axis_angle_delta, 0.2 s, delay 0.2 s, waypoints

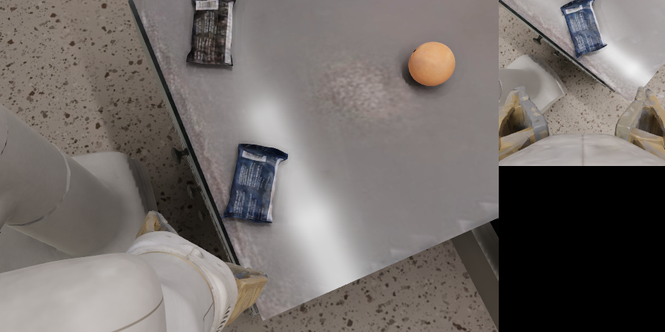R 300 -223 125, 20 35 -92, 76 -64 -8, 113. Camera 329 -299 625, 6 30 -95, 98 -19 0

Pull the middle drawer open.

position: -3.9 0.8 -4.0; rotation: 0.49 0.34 -0.80 11.9; gripper: 10.0
